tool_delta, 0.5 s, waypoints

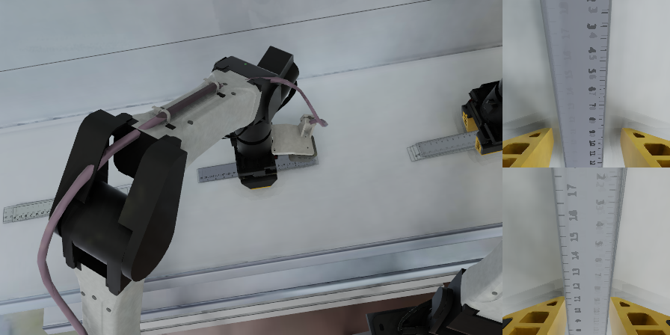R 341 697 341, -1 100 -2, 20 -2 -98, 27. L -44 704 301, -1 100 -3, 13 -3 -99, 45. Camera 717, -7 92 39, 100 8 0

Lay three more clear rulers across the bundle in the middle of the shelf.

R500498473501500500495 L495498469501500499501
